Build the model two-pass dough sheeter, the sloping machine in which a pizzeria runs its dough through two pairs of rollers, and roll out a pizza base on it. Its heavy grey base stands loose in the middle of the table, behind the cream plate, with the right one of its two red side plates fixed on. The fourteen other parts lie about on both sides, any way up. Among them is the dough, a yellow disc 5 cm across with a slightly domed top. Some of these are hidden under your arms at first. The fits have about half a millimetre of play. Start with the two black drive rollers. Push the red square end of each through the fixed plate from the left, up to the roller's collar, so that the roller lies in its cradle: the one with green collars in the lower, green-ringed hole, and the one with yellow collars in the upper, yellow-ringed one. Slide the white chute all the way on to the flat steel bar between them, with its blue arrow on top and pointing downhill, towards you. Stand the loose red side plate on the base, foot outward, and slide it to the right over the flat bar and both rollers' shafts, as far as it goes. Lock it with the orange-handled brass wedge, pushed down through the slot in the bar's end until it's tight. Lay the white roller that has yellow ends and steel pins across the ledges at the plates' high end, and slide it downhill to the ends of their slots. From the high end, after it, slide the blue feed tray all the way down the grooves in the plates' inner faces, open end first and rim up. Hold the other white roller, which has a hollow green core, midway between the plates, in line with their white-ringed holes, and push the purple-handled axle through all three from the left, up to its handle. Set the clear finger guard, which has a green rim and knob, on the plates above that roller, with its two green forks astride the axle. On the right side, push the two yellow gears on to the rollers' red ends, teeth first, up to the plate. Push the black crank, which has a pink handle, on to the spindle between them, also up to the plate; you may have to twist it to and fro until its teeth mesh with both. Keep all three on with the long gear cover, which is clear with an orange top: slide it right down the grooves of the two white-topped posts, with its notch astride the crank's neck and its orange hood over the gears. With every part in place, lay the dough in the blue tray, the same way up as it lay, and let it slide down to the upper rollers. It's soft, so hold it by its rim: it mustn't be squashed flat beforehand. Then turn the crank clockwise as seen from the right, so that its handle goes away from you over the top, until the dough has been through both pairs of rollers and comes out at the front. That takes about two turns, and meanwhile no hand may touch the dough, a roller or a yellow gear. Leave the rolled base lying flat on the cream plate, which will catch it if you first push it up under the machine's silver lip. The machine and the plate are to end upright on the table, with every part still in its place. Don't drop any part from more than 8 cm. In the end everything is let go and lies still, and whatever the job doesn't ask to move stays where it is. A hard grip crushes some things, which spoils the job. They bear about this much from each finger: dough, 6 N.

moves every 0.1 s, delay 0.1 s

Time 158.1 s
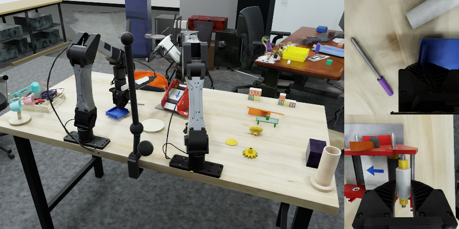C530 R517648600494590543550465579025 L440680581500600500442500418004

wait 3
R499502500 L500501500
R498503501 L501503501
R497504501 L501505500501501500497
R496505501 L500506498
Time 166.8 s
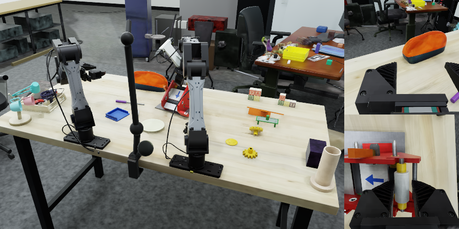C530 R515653603487588546549465580031 L407643628574505567567501426092

R500496500
R500498500
hold
hold
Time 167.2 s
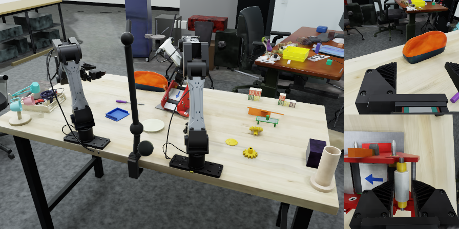C530 R515652603487587547549464580031 L407643628574505567567501426092

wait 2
R496502498
R492505495
R492507493
R493510491
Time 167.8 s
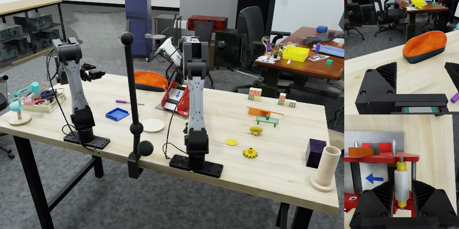C530 R515652602487587548549464579031 L407643628574505567567501426092

R492511491
R491512491
R491512492
R492511492
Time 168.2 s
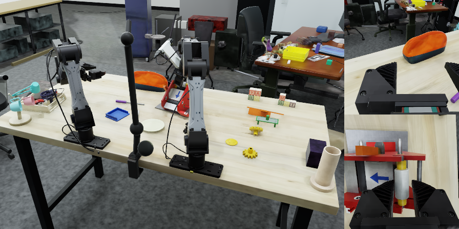C530 R514654599487587548548464580031 L407643628574505567567501426092

R493510493
R493510494
R493510494
R493510494
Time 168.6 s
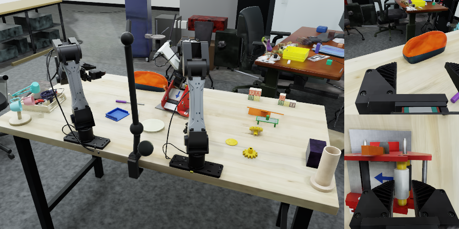C530 R513655598487587548549464579031 L407643628574505567567501426092

R494509495
R494507496
R494507497
R493507498
